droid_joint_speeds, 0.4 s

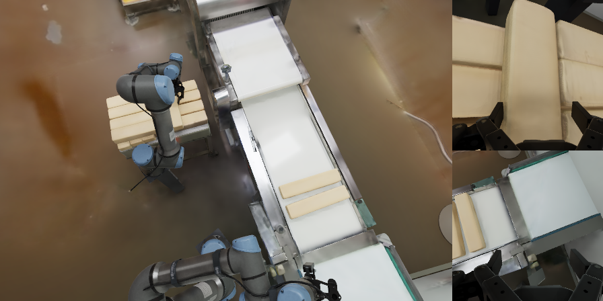R joints -113 -57 -99 -88 81 14, 235 -596 504, 34 -32 -88, -65 -76 2, 88. L joints -39 -116 -108 -81 102 152, 312 568 18, -52 -30 -80, -84 34 42, 87. Camera 107 -262 1493, 19 24 -95, 78 -62 0

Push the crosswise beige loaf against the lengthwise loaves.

[0.00, 0.00, 0.00, 0.00, 0.00, 0.00, 0.00, -0.02, 0.01, 0.03, -0.04, -0.01, -0.01, 0.01]
